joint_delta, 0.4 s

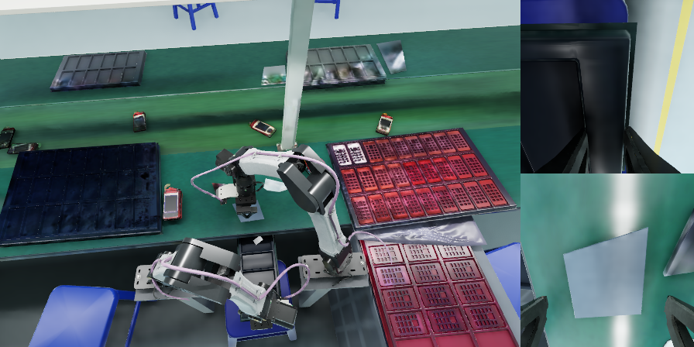R joints 47 116 78 -56 -6 -46, 228 10 48, -11 3 -99, 99 5 -11, 90. L joints -111 121 52 -20 0 -23, -111 -22 -69, -1 -1 -100, -100 -3 1, 26. Camera -197 -23 938, 53 -2 -85, -6 -100 -1

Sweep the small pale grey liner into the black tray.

R495539512490507466500 L498503502490500483474
